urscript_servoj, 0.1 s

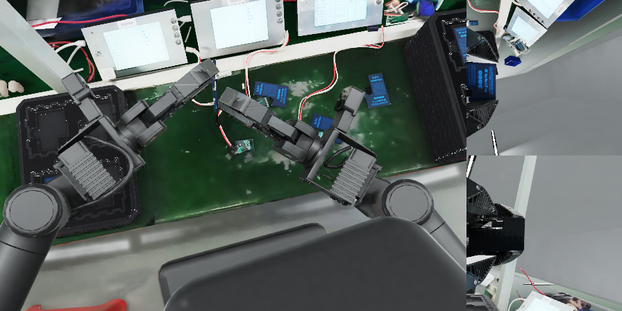R joints 23 -20 12 -116 -92 26 22, 369 -9 230, 65 73 21, 22 8 -97, 54. L joints -4 43 -28 -111 110 28 -12, 413 6 249, 46 -88 4, -22 -7 97, 50. Camera 151 26 850, 20 -4 -98, -22 -98 0
servoj([0.4058, -0.3543, 0.2014, -2.0303, -1.6143, 0.4526, 0.3882]) # right
rq_move(127) # right
servoj([-0.0718, 0.7501, -0.4901, -1.9394, 1.9231, 0.4851, -0.2089]) # left
rq_move(136) # left

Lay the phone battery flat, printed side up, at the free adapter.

servoj([0.4154, -0.3723, 0.1817, -2.0300, -1.6309, 0.4616, 0.4029]) # right
rq_move(170) # left
